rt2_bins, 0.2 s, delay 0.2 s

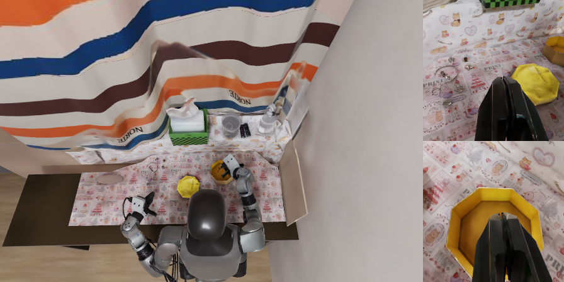R 352 -56 100, 54 53 -65, 68 -73 -3, 0. L 193 261 159, 89 -37 -27, -37 -93 4, 0. Camera -96 -8 1186, 48 1 -88, 2 -100 -1

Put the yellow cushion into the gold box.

0 121 135 128 130 126 131 255 133 124 123 134 134 117 255
